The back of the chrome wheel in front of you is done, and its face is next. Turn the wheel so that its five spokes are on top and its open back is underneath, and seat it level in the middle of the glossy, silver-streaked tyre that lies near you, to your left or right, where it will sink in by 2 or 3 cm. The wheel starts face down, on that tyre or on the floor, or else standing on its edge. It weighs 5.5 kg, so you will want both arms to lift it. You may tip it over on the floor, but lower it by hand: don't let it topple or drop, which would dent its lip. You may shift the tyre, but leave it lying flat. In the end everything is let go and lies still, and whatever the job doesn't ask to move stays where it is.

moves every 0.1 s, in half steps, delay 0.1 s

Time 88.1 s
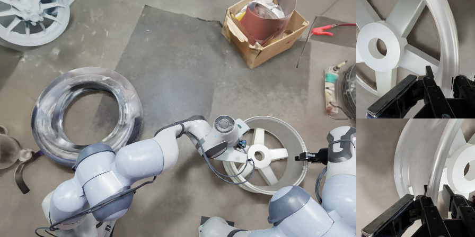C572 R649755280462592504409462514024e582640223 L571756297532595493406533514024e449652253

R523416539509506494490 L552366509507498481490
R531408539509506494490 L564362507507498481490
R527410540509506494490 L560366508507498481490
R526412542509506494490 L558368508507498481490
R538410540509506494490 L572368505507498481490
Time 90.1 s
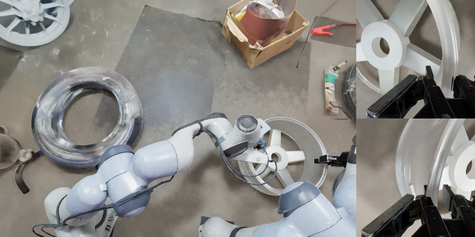C572 R670753276464593506409463517024e592647226 L592752295534594492408535515024e461665255

R526474552508498499490 L556432508507494484490
R519480549506498499490 L544442506506494489490
R517482548506498497490 L535450504506494489490
R516480546506498497490 L531454503506496491490
R520490543505498495490 L529460501506494491490
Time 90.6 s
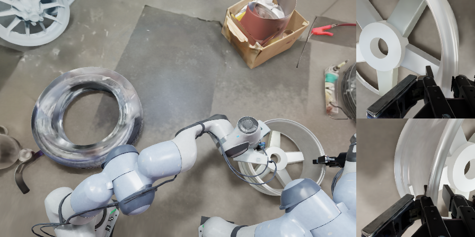C572 R670758276462592505409462517024e595650227 L592758295533594491407534515024e463669255

R518498544503498495490 L524470500505496491490
R518506542503498495490 L522478500505496493490
R517512540 L520486498505496493490
R517516540 L518492497505496495490
R517520540 L516498497503496495490
R517526538 L513504496503496495490
R517530538 L511508496504496497490
R516534536501498496490 L509514496504496497490
R516536536 L509516494504496497490
R516536536 L509516494504496497490
R516536536 L509516494504496497490
R516536536 L509516494504496497490
R516536536 L509516494504496497490
R516536536 L509516494
R516536536 L509516494
R516536536 L509516494
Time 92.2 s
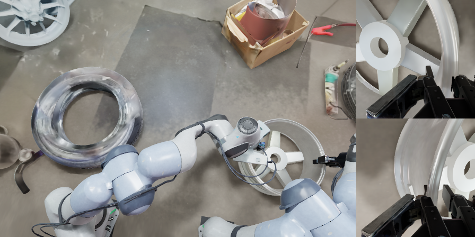C572 R670758276462592505409462517024e595650227 L593758295533594492407534516024e463668255

R516536536 L509516494
R516536536 L509516494
R516536536 L509516494
R516536536 L509516494
R516536536 L509516494
R516536536 L509516494
R500500500500500500490 L500500500500500500490
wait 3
R494490501 L500500500500500500540
R488482502 L500500500500500500540
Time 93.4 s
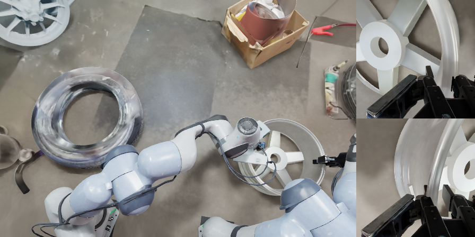C572 R670758276462592505409462517024e595650227 L593758295533594493407534516024e462668255

R481474505 L500500500500500500540
R473468507 L498500500500500500539
R467462508 L483478505500500500527
R463456509 L467454510500498500515
R461452509 L461426511
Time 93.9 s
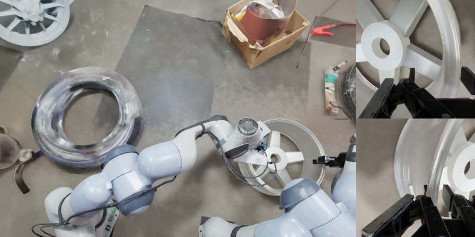C572 R670758276462593505409462517024e594650227 L593756295534594493408535516071e461666255

R459450509 L457406510
R457446510 L454396504
R457446510 L461424497
R455442510 L452430494495502505500
R453440510 L444436496495500505500
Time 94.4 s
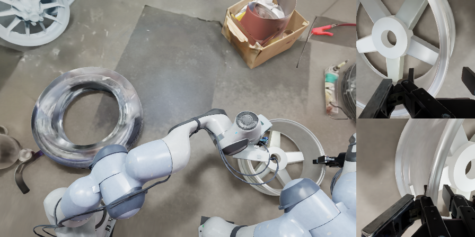C572 R670758276463593505409463517024e594650227 L588740297535593495408535516071e455658253

R451436511 L437432497494500503500
R451434511 L420432498494500503500
R449430511498500502490 L406436496492502503500
R447428511498500500490 L397442494492502503500
R447426511 L415458491492504501500
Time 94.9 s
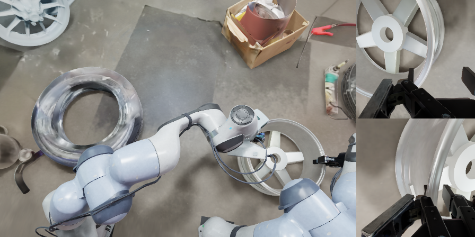C572 R670758276464593505408464517024e593649227 L578729299534594496407534515071e448650251

R446424514 L413464491492504501500
R444420514498498498490 L411466489492504499500
R442418516 L403462493492504499500
R444420516 L419466492494504499500
R442418516496498499490 L413464493494504499500
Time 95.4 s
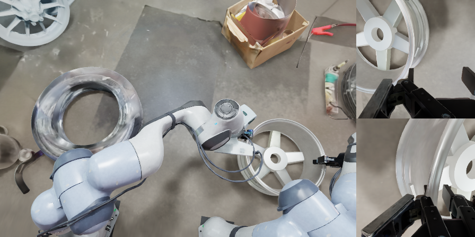C572 R670756276466594506408466517024e591647227 L564723301533594496407534515071e437641247

R440416517496498499490 L411464491494504499500
R438412517495498497490 L403464493494504499500
R438416517 L419470492494504499500
R436412517495498497490 L415470493494504499500
R434410518495498495490 L411472491493504497500
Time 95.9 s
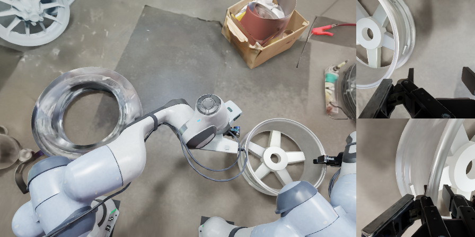C572 R668754276469595505407468518024e589645225 L550718302532595496407533515071e428635241

R430406518495498493490 L404472495493504497500
R432412518497500494490 L420474494493504497500
R429408521497500492490 L414474497493502497500
R425406522496500491490 L412472495493502495500
R421402522496500489490 L404472497493504495500
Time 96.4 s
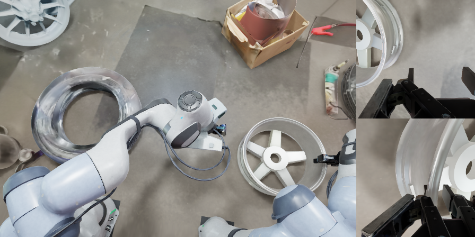C572 R666749276474596503405474518024e584641222 L535716303532595495406532515071e420631234

R425408522496500491490 L420476496495504495500
R419406525496500489490 L418474496495504495500
R415404525496500487490 L416476495495502495500
R409400526495500485490 L408476494495504495500
R415408527496500487490 L426476493495504493500
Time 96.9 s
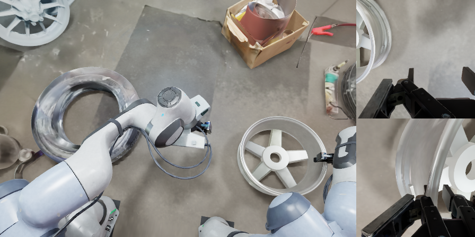C572 R662742277482598501403482519024e577636218 L520714306531595495406531515071e413629227

R410406528495500485490 L422476494495504493500
R406406531497498482490 L420476494495504493500
R400402534496498478490 L410476496495504493500
R406412533497498482490 L430476494494502491500
R403414536497498480490 L428476493494502491500
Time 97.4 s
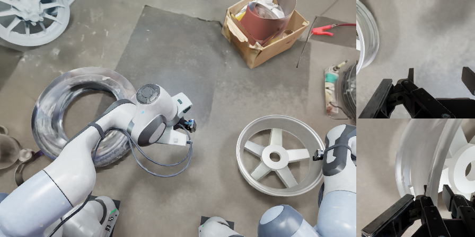C572 R656733278493600497402493519024e569632211 L504713308530595495406530515071e407628220

R399416536498498478490 L423476491494504491500
R395414539498498476490 L413476493494504491500
R403424538498498480490 L434476493494504491500
R399426540498498478490 L432476492494504489500
R398430541498498476490 L430476492496504489500
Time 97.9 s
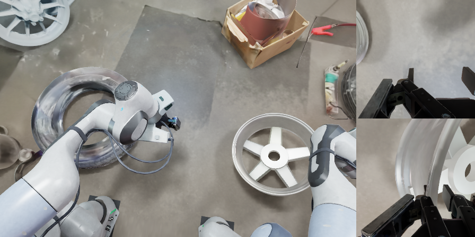C572 R648725279504600494402505520024e562629203 L490712309529595495406530514071e402628214

R394428543497496474490 L418478494496504489500
R402438542500496478490 L436478493496504489500
R398440544500496478490 L432478492496504491500
R396442545500496476490 L430478492496506491500
R390442546497496472490 L418480496496506491500
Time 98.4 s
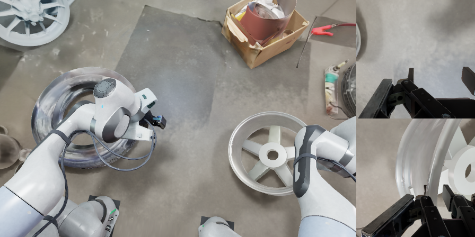C572 R641718280516598491403517520024e555628196 L476712310530595494406531514071e397628210

R400450544498496476490 L432480496499506492500
R397452547498496476490 L429480498499504492500
R395454547499496474490 L422482498499504494500
R391454550499496472490 L411482500499506494500
R401462548500494476490 L429482498501506494500
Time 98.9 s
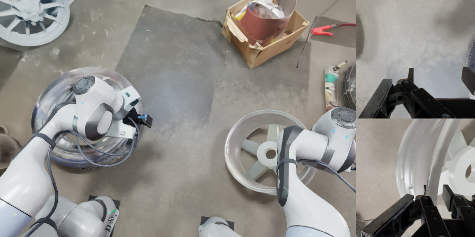C572 R631712282528595487407530519024e549628190 L461712312532595493406532513071e394629206

R399466550500494476490 L425482499501506494500
R399470550499494474490 L422482498501506496500
R396470553499494472490 L411484500501506496500
R407476551500494476490 L429482498501506496500
R406480553500492476490 L427482499501506494500
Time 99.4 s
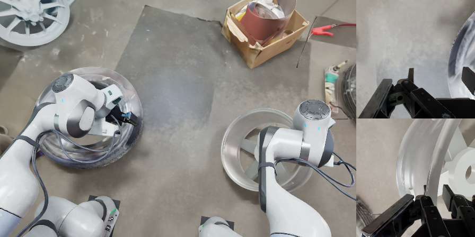C572 R620706283540590483411542518024e545628186 L446712314532595493406532513071e392630203

R406482553501492473490 L424482497501506494500
R402482556501490471490 L413484499499506494500
R414488554502490475490 L431484498499506494500
R412492554502490475490 L427482501501506494500
R412494556500490476490 L425482501501506496500
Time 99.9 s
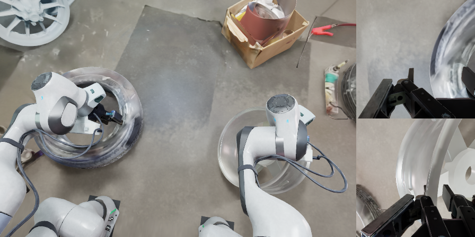C572 R610703285550584480417553517024e541628185 L432713315532594493406533513071e390630201

R409494559499490474490 L413480503501506496500
R421498557500488478490 L431478502501506494500
R419502559500488478490 L428476505501506494500
R419504559500488478490 L424476507501506496500
R415506562500490476490 L412476509501506496500
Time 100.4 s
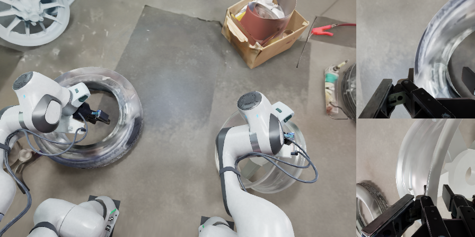C572 R599700287560577478424563515024e539629185 L418714316532595493406533513071e389630201

R429508559500490480490 L430476508501506496500
R429510559498490480490 L427476511501506494500
R431512559498492480490 L423478512499506496500
R429512559496494478490 L409480516499506496500e507492529
R441514557497494482490 L426482515499506496500
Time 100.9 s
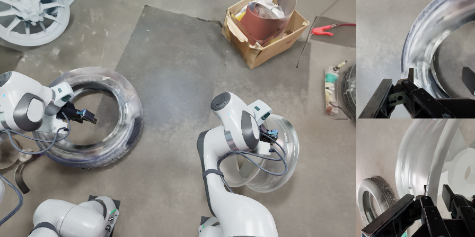C572 R588699289568570478431572513024e538629186 L404713317533594494407533513071e388631201

R441514559497494482490 L422486520499506496500
R445516558497494482490 L418488521498506498500
R443516559497494480490 L408488522498506498500
R453516557497492482490 L424486520498506498500
R448516560497492480490 L450486517497506496500
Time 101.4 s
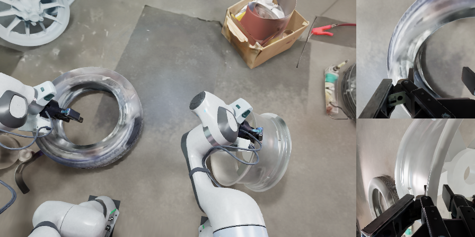C572 R578700291575562477439578512024e538628191 L389713318533594495407533513071e389630203

R442516561496492478490 L476484514498506498500
R436516564494492477490 L490484512498508498500
R432518565493492475490 L494484509498508498500
R438516564494492477490 L495484509498508498500
R446516564494492479490 L495484509500506498500
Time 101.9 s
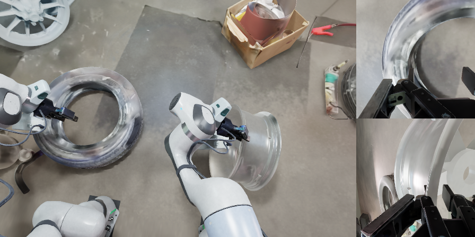C572 R567702293581552475448585510024e539629200 L386713319533594494407533514071e389629206

R456514563495492481490 L495486509
R464512561495492483490 L497492509
R480508558496492487490 L501496504
R486506557496492487490
R491504554496492487490 L504500501
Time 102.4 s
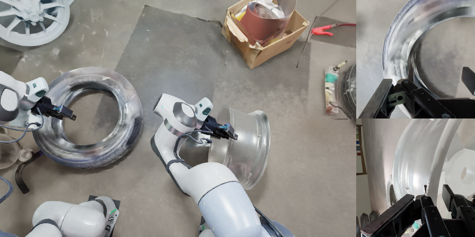C572 R558704295585546474454589508024e540630211 L385711320532594493407533516071e389629208

R497502553496492487490 L506500499
R499502553496492487490 L506498501
R499502551496492487490 L508498501
R501500551496490487490 L508498501
R501502551496490487490 L506498501
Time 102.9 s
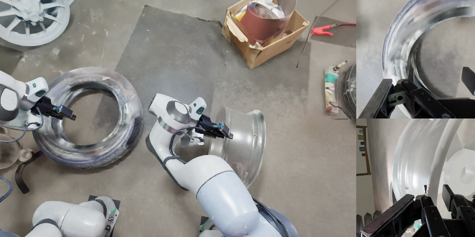C572 R554706296586543473457590508024e541631216 L385711320533594493407534516071e389629208

R501502551496490487490 L504498499
R507500550496490489490
R509498549496490491490
R509498549498490490490
R509498549498490490490
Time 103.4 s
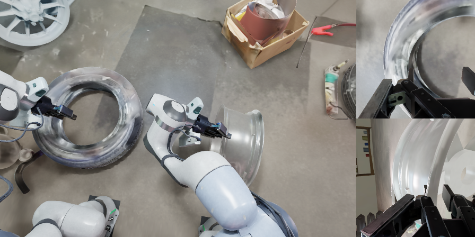C572 R553706296587541472459591507024e541632219 L386711320533594493407534515071e389629208

R509498549499490492490
R509498549499490492490
R509500549499488492490
R509500549499488492490
R509500549499488492490
R509500549499488492490
R509500549499488492490
R509500549499488492490
R509500549499488492490
R500500500500500500490 L500500500
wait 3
R500500500500500500540
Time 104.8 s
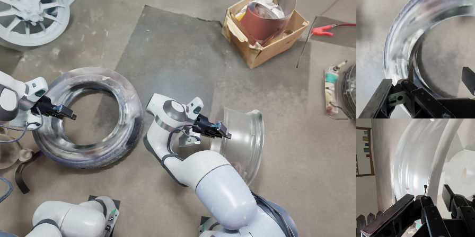C572 R553706296587541472460591507024e541632219 L386711320534594493407534516071e389629208

R500500500500500500540
R500500500500500500540
R498500500500500500537
R496500501500498500525
R496500501500498500513
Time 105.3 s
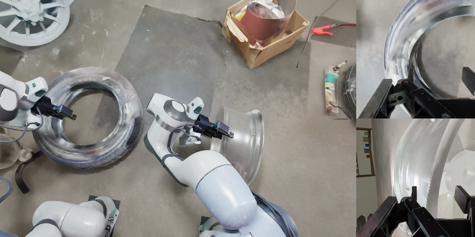C572 R554706296587540471460591507064e541632219 L386711320534594493407534516071e389629208

hold
hold
hold
hold
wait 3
R479484508
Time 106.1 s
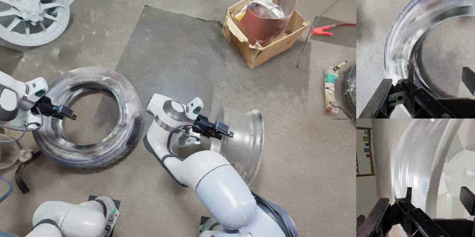C572 R553706296587541472460591507071e541632219 L386711320534594493407534516071e389629208

R460468515
R425444525500500502500
R399428536
R417430535502502520500
R447442532504502536500
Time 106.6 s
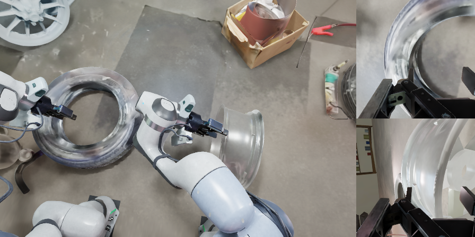C572 R542695297587542475459591509071e540632218 L386711320534594493407534516071e389629208

R486454525504504548500
R513454516507504552500
R534456508511502553500
R545458500513500552500
R552464493515500552500
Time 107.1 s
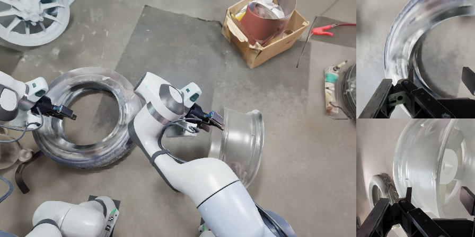C572 R540688300569568476433573514071e540630210 L386711320534594493407534516071e389629208

R561474487515500550500
R570486483515500548500
R576496482512498547500
R580502480512498547500
R580506480513498549500
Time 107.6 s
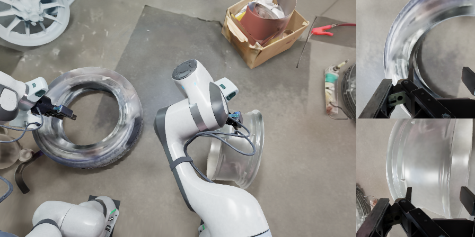C572 R549682299542589483413545519071e540628194 L386711320534594493407534516071e389629208

R580508480515500548500
R580510482515500548500
R580510482515500548500
R578512482513500551500
R578512484513500551500
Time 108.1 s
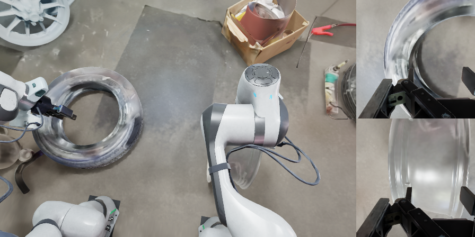C572 R563681295511599491403513522071e542628184 L386711320534594493407534515071e389629208

R579512486513500551500
R577512488513498551500
R575512489513498549500
R575514489513500549500
R574516491511500551500
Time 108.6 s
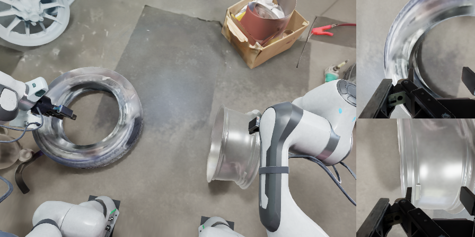C572 R576681292479598502405479521071e546628182 L386711320534594493407534515071e389629208

R570520494509500551500
R568524496507498552500
R563530501507498552500
R560530504507496552500
R554534507507496552500
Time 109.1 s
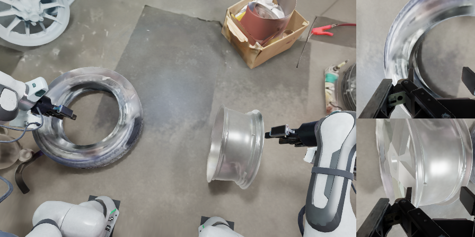C572 R586683289448585512417447518071e552628186 L386711320534594493407534515071e389629208

R550538509505496552500
R541548511505496552500
R535556512505496552500
R519558513503496538500
R508556513501498526500
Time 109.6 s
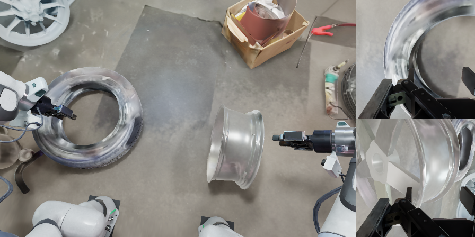C572 R591689289424563517438422511071e559628195 L386711320534594493407534515071e389629208

R496548511497498517500
R489538506498498513500
R488532502497498509500
R490530502497498509500
R490532502497498509500
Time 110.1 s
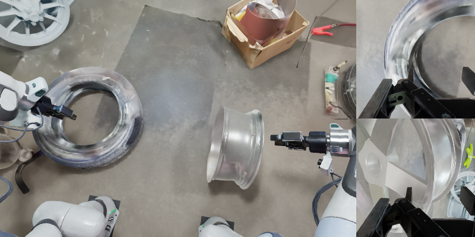C572 R590694291420558517443418510071e562629199 L386711320534594493407534515071e389629208

R491534504497500507500
R491536506497500507500
R495532505497500505500
R499528506
R501526508
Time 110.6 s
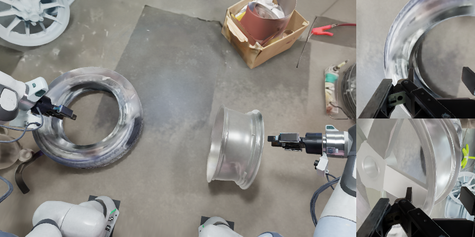C572 R588696290418555517446417510071e562629200 L386711320534594493407534515071e389629208

R504524509
R504522509
R503520508
R503516506
R503510504
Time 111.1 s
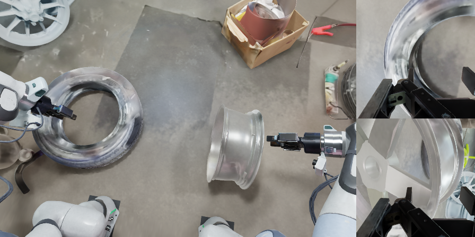C572 R588699291418555516446417511071e562629201 L386711320534594493407534515071e389629208

hold
R502496500
R502492500
R502492500
R502492500
R502492500
R500494498
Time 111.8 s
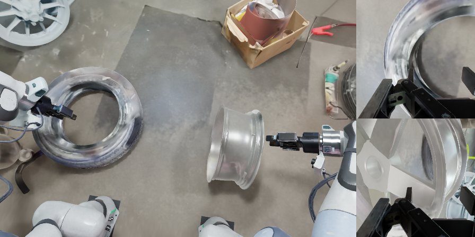C572 R588700291418555516446416511071e563629202 L386711320534594493407534515071e389629208

R500496498
R499496496
R497498496
R497498496
R482508491502500500500
R467516488504498499500
R467516488
R459524489
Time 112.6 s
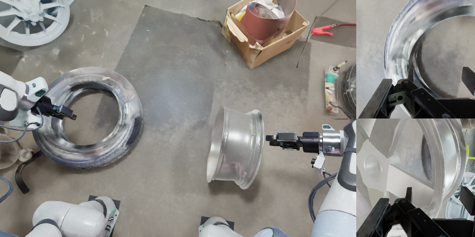C572 R587700291418555516446416510071e562629202 L386711320534594493407534515071e389629208

R460526493
R462528494
R465526496
R467522498
R469520497
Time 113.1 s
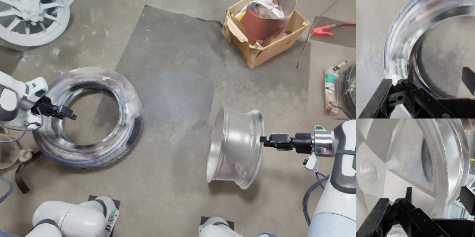C572 R582703291418555515446417510071e561628199 L386711320534594493407534515071e389629208

R469518499
R469518499
R473516499
R479512498
R483510497
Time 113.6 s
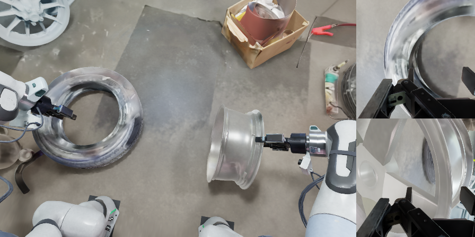C572 R579705291418555515445417510071e560628198 L386711320534594493407534515071e389629208

R486508499
R487508498
R487508498504502501460
R487506498504502501460
R491504497502502502460
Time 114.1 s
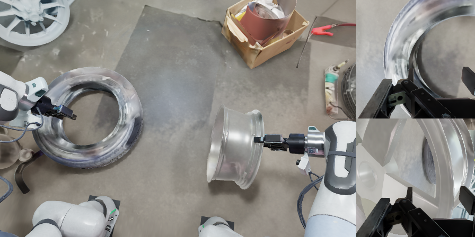C572 R578706291418555516446416509054e559628197 L386711320534594493407534515071e389629208

R495500497502500500460
R500498498500500500462
R504498499500500500472
R504500501500500500484
R504500501500500498484
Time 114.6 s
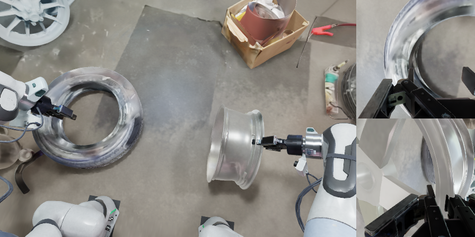C572 R577706291418554517446416509016e558628196 L386711320534594493407534515071e389629208

R504500501500500498485
R504500501
R504500501
R504500501
R504500501
R504500501
R504500501
R504500501
R504500501
R504500501
R504500501
R504500501
R504500501
R504500501
R504500501
R504500501
R504500501
R504500501
R496498501
R486494500499500496490
R474490503499500492490
R462486505498500488490
R446482507497500484490
R429476511497500484490
R405470515497500484490
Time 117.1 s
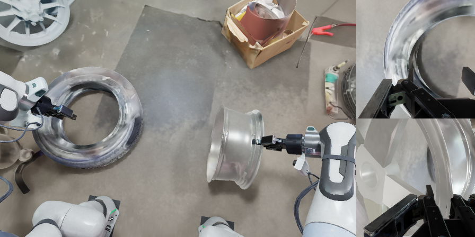C572 R577706291423562516439422511019e556628192 L386711320534594493407534515071e389629208

R385466518497498484481
R374468520499498482481
R368470521498498480481
R362476523496500478490
R359480521496500476490
